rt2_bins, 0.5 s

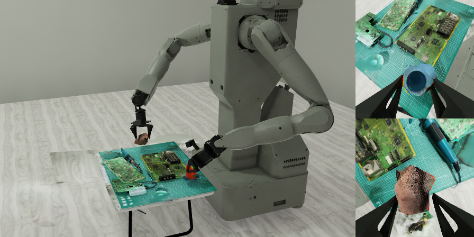R 465 -260 74, 0 27 -96, 88 -45 -12, 73. L 345 205 86, 37 -55 -75, -82 -57 1, 56. Camera 934 1717 926, -31 -89 -34, -95 33 0

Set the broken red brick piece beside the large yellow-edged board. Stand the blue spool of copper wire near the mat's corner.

0 89 124 117 129 127 169 77 104 122 120 128 129 124 126
